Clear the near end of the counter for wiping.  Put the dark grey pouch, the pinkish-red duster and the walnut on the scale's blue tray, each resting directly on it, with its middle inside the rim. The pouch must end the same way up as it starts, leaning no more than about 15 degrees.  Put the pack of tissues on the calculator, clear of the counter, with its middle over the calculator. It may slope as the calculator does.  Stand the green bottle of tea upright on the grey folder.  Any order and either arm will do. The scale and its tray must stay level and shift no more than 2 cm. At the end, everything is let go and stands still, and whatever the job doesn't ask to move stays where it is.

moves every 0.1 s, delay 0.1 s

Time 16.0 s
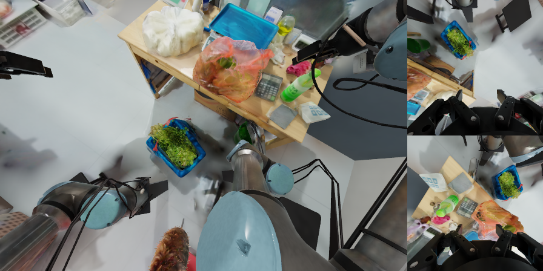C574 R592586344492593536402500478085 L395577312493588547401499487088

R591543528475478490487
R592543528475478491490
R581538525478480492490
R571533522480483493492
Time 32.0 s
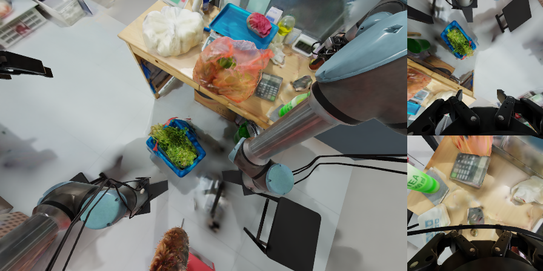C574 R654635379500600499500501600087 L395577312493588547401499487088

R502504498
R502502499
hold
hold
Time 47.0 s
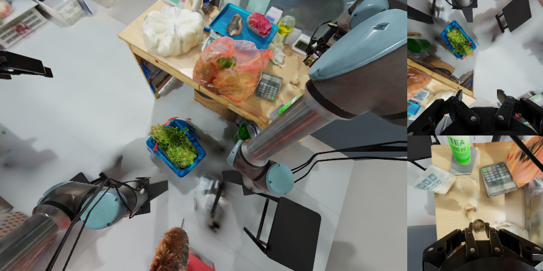C574 R643630393500600500418500557036 L395577312493588547401499487088

R402471558500488500490
R400473556500487500490
R397477551500488500490
R394481546500489500490
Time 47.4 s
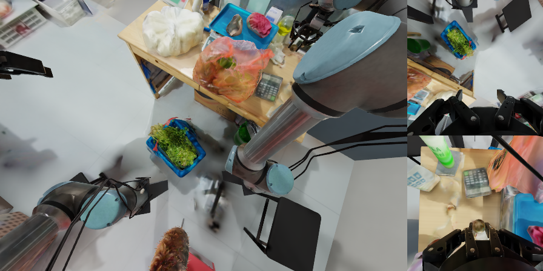C574 R619624408500600500413500549036 L395577312493588547401499487088

R396489536500490500490
R400496528500490500490
R419509519500492500490
R437520513500494500490
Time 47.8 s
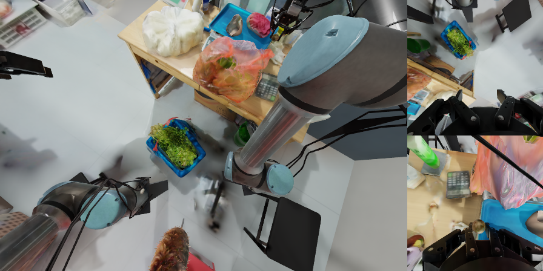C574 R595621417500600500409500541036 L395577312493588547401499487088

R459529508500496500490
R475534505
R486528502
R493520501
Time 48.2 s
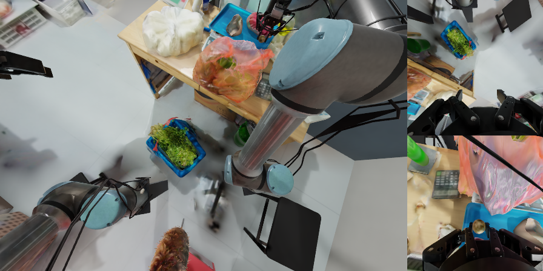C574 R583627419500600500407500537036 L395577312493588547401499487088

R496512500500500500515
R498506500500500500515
R499503500500500500515
R499501500500500500515
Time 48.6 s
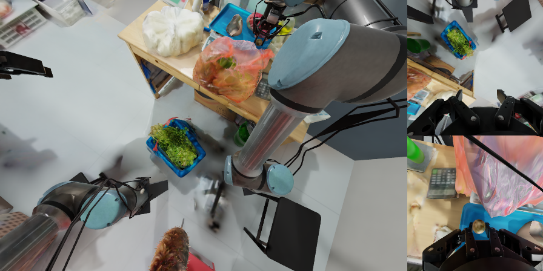C574 R581631419500600500407500537036 L395577312493588547401499487088

R499500500500500500515
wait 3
R502481500
R504463500
R525457494501498504500
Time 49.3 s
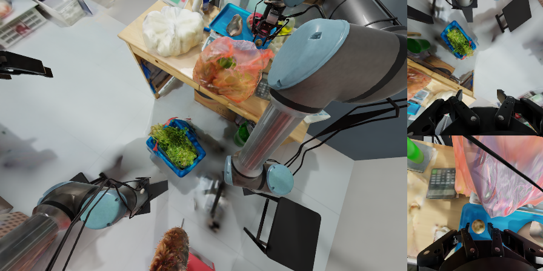C574 R581630419500600500407500537051 L395577312493588547401499487088

R545455487502497507500
R569468477503496512500
R586480470504495515500
R594492458505494517500
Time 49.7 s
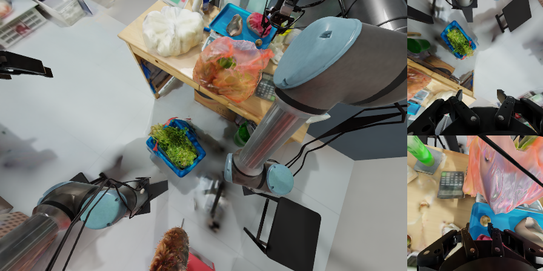C574 R590621417495600500406495535051 L395577312493588547401499487088

R597501448505494519500
R594506437505493520500
R590509429505493521500
R585512422506493521505
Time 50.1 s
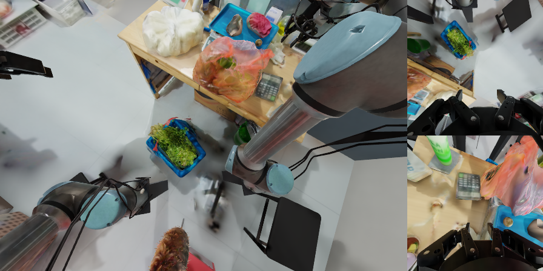C574 R613621406479598503407479529051 L395577312493588547401499487088

R580513417506493521505
R577514413506493521506
R574515411506493521506
R573515410505493521500
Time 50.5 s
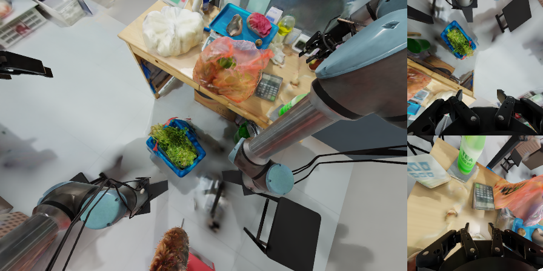C574 R634624387462592504410462523055 L395577312493588547401499487088

R572515410505493521500
R572516410505493520500
R572517409505494521500
R573518410506494521500
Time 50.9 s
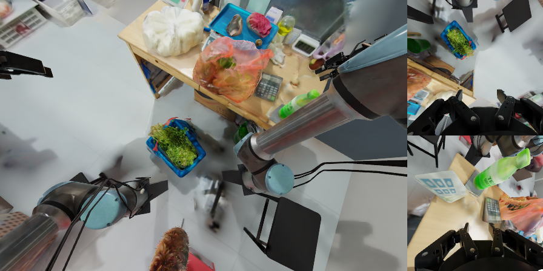C574 R652629365446584505417446516056 L395577312493588547401499487088

R573520409506494521500
R569528412506493521500
R566536415505493520500
R555541428505494518500
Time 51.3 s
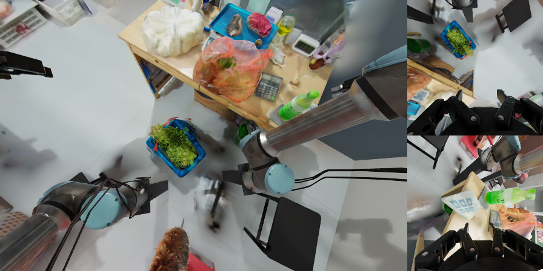C574 R669634344432573504427432509056 L395577312493588547401499487088

R545544439504495516500
R530533458503496511500
R518523473502498507500
R510513485501499504500
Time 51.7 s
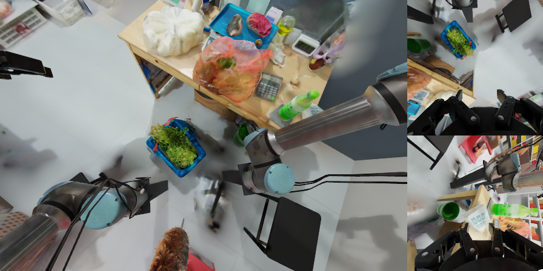C574 R681644329423563503437423504056 L395577312493588547401499487088

R505506493
R503502496
R502501498
hold
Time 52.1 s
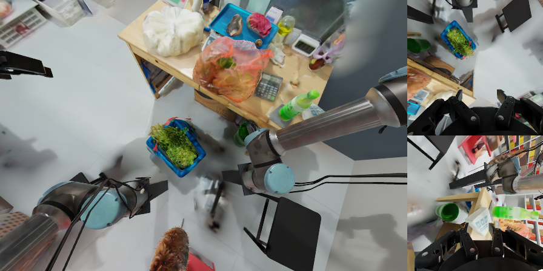C574 R682646327421561503439421503056 L395577312493588547401499487088

hold
hold
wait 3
R501508501501500509500
R501516501501500518500
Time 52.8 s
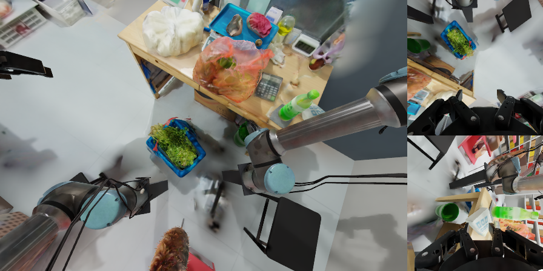C574 R683646326421561503439421503056 L395577312493588547401499487088

R501524500502500529500
R501530500502500536500
R493528500502500533500
R485525501502500529500
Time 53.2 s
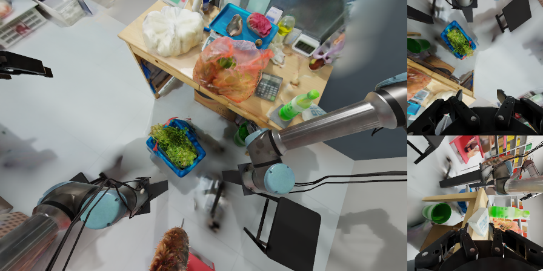C574 R683651326410544503456410502056 L395577312493588547401499487088

R476518501501500522500
R470513502501500516500
R474508502500500510500
R479505502500500506500
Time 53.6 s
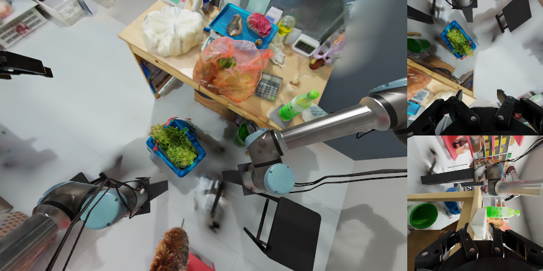C574 R678656326403525504475403501056 L395577312493588547401499487088

R487503501500500504460
R493501501500500502460
R497500501500500501460
hold
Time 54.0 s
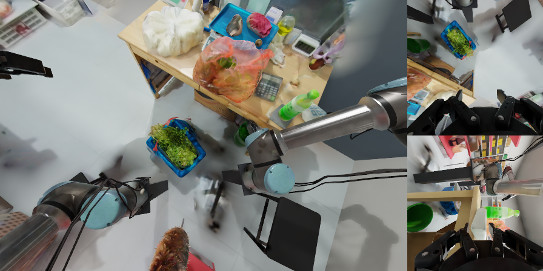C574 R675657327402521504479402501051 L395577312493588547401499487088

R499500501500500500460
R499500500500500500467
R500500500500500500466
R500500500500500500466
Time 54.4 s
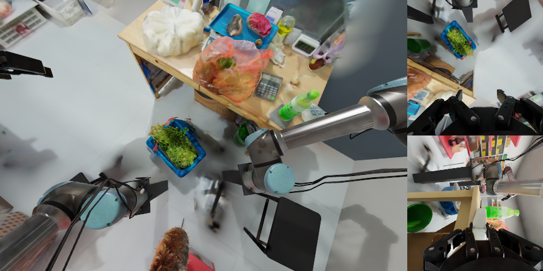C574 R674657327402520504480402501034 L395577312493588547401499487088

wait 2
R501481502
R502463504
R497442510
R492427516500500500468
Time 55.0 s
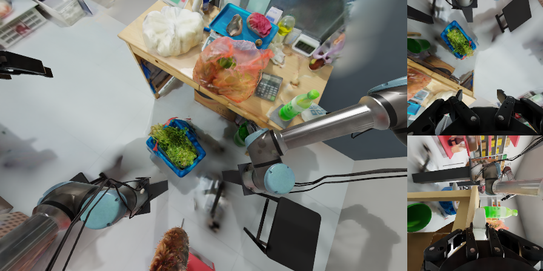C574 R674653327402520504480402501031 L395577312493588547401499487088

R472429530504503499470
R454435543508506498471
R435454555511509497470
R421471562513511497490
